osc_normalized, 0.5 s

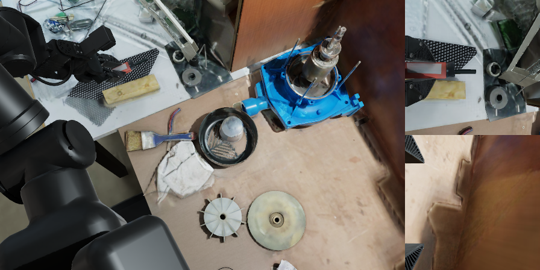R 485 -321 183, 78 24 -58, 29 -96 -1, 108. L 138 522 99, 50 9 -86, 2 -100 -9, 26. Camera 171 21 1064, 10 23 -97, 91 -41 0

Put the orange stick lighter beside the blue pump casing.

[0.000, 0.000, 0.000, 0.000, 0.000, 0.000, -1.00, 0.292, -0.352, 0.049, 0.005, -0.016, -0.151, 1.00]
